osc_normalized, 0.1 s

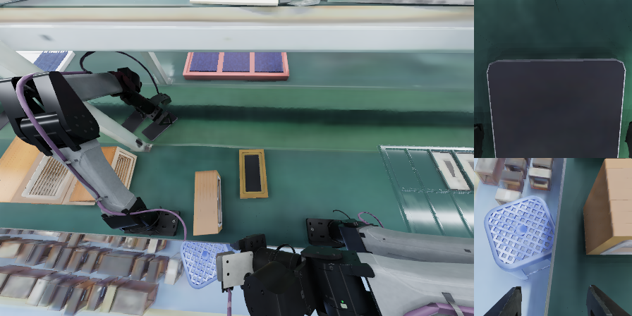R -63 17 136, -9 65 -75, 99 13 0, 40. L 465 413 19, 20 -16 -97, -58 -81 1, 89. Camera 57 9 568, 35 4 -94, 5 -100 -2

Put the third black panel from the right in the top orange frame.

[0.000, 0.000, 0.000, 0.000, 0.000, 0.000, 0.10, 0.000, 0.001, -0.006, 0.000, 0.000, 0.000, -1.00]
